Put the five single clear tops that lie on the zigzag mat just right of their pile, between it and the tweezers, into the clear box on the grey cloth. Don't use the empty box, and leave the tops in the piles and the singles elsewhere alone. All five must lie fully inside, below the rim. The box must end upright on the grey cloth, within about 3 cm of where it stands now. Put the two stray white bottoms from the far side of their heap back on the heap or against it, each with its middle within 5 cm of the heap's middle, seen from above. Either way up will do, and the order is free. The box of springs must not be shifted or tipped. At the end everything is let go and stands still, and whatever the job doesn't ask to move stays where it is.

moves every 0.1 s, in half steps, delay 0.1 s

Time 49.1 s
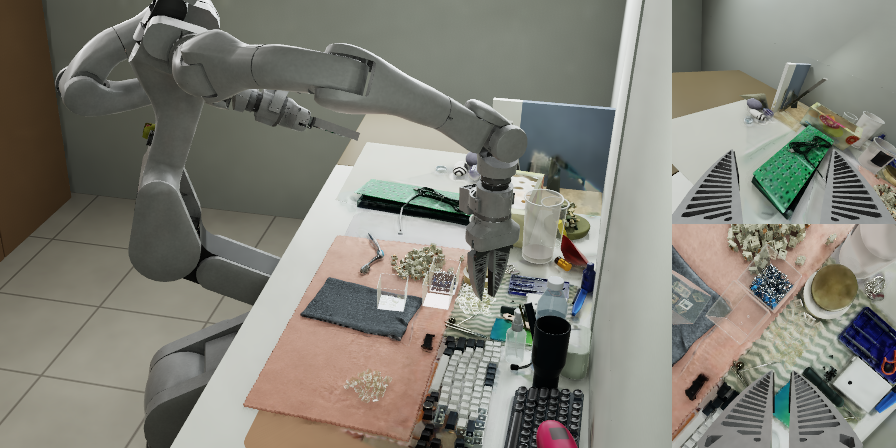C528 R570755647500600501590500543020e495639615 L506726787592539509523468408119e346680756 E500530

R510530497498492500500
R506528501500492500500
R500522502
R500518500
R500512500
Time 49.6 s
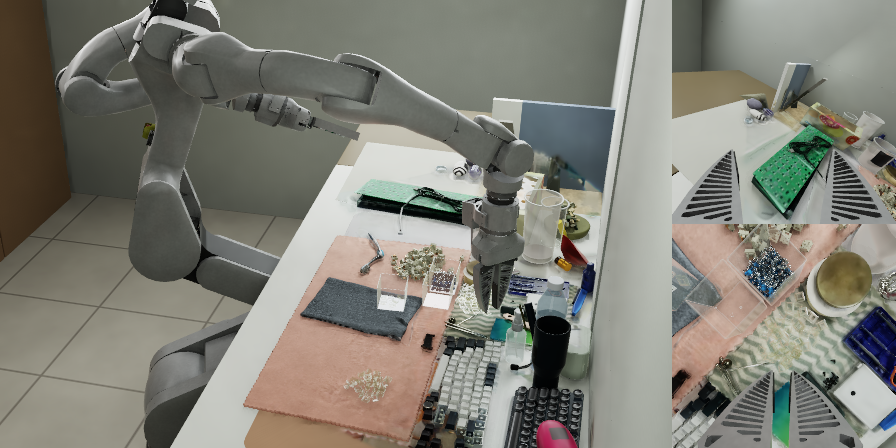C528 R572762647499600501588500548020e497644618 L506726787592539509523468408119e346680756 E500530

R500506500
hold
hold
hold
hold
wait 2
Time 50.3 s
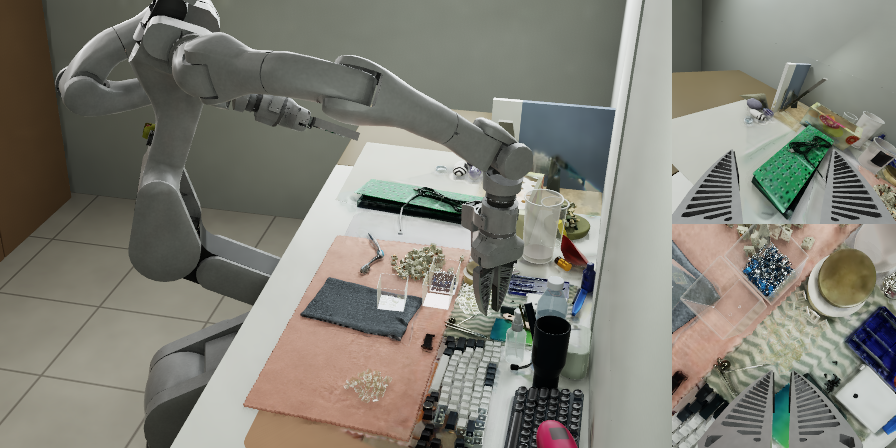C528 R571763647499600501587500549020e498645619 L506726787592539509523468408119e346680756 E500530

R500508500
R500516502
R500516500
R500510500
R502506498
R502504498
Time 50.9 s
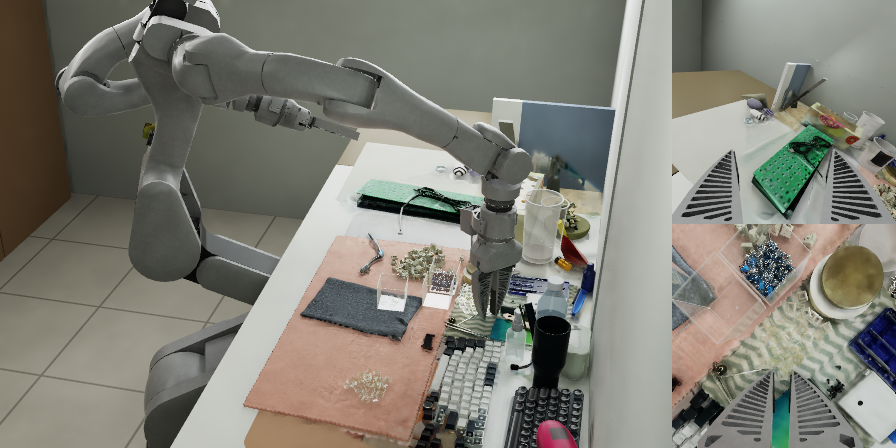C528 R571766648499600501587501549020e498646619 L506726787592539509523468408119e346680756 E500530

R502502498498502500495
R502502498498502500495
R500500498500500500495
R498500500500500500495
R498500500500500500495
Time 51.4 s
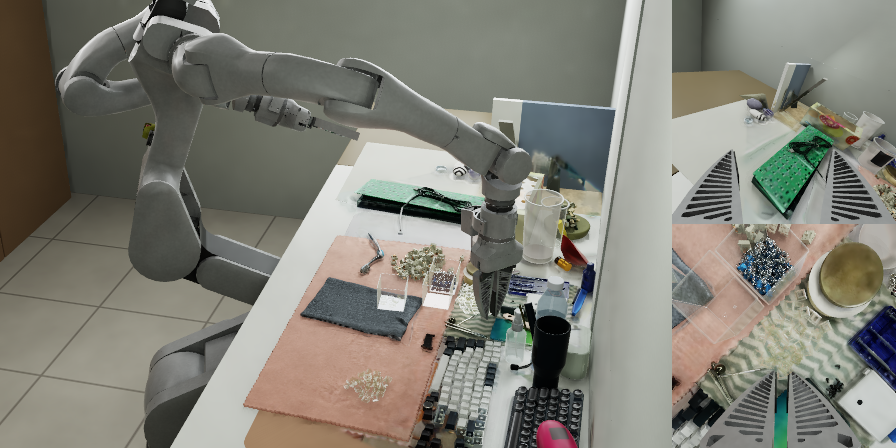C528 R572766648499600500588501548013e498647620 L505726787592539509523468408119e346680756 E500530

R498500498500500500495
R498500498500500500495
R498500498500500500495
R500500498500500500509
hold
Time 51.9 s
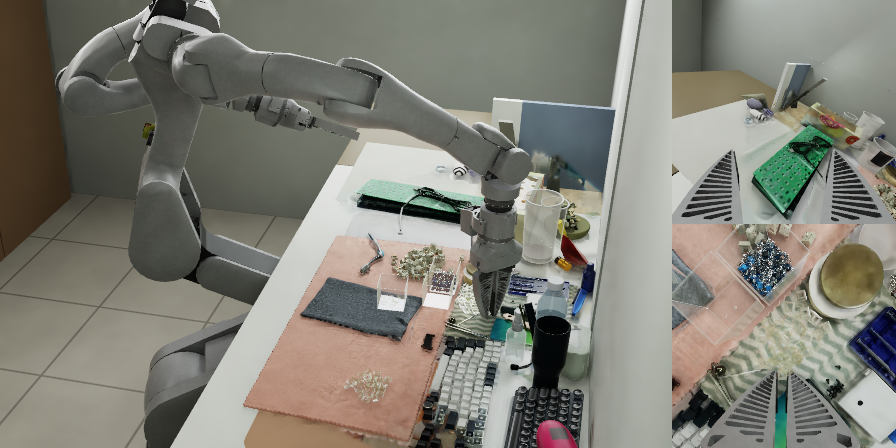C528 R571766648499600500588500548012e498646619 L505726787592539509523468408119e346680756 E500530

hold
hold
R500488496
R503478494
R505450494
